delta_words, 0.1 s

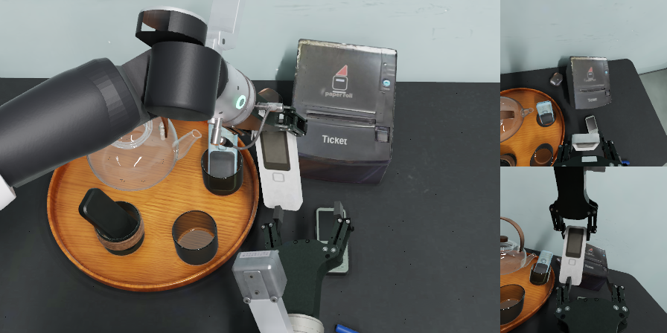R 72 684 370, 14 3 99, 93 -34 -12, 69. L 29 619 457, 36 86 36, 93 -28 -26, 50. Camera 848, 0 84 54, 100 0 0

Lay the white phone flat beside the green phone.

R left 1 down 1 away 2 tipaway 2 tipright 1 open 1 L right 16 down 5 away 1 tipnear 1 ccw 2 tipright 2 close 41
